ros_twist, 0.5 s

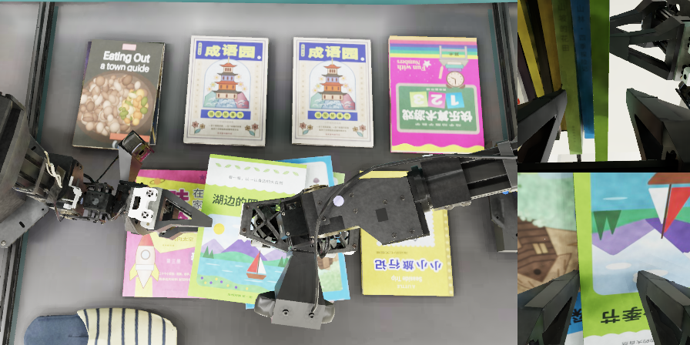R -82 -28 122, 2 12 -99, 11 99 12, 40. L -64 95 105, -14 -99 2, 1 2 100, 42. Camera -169 0 809, 25 2 -97, 2 -100 -2

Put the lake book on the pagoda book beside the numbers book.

right_twist: {linear: {x: 0.000, y: 0.005, z: 0.001}, angular: {x: 0.00, y: 0.00, z: 0.00}}
right_gripper: {position: 0.039}
left_twist: {linear: {x: 0.000, y: 0.000, z: 0.000}, angular: {x: 0.00, y: 0.00, z: 0.00}}
left_gripper: {position: 0.038}
